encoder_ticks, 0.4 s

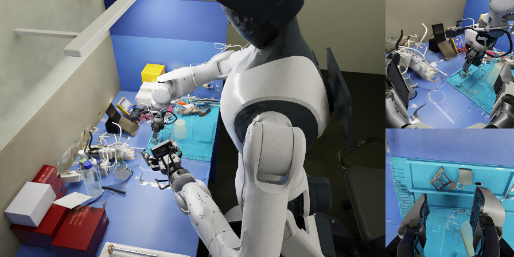R joints -40 -43 31 -96 -30 37 74, 435 -238 50, 20 2 -98, 9 -100 0, 54. L joints 79 -48 -35 -112 55 5 21, 352 1 211, 66 -74 12, -75 -65 14, 104. Camera 98 730 959, 13 -74 -66, -99 -17 0
1598,1564,2403,951,1705,2474,2894,54,2943,1502,1648,773,2678,2106,2290,104

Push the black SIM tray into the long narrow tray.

1657,1603,2370,898,1740,2506,2917,70,2943,1502,1648,773,2678,2106,2290,105
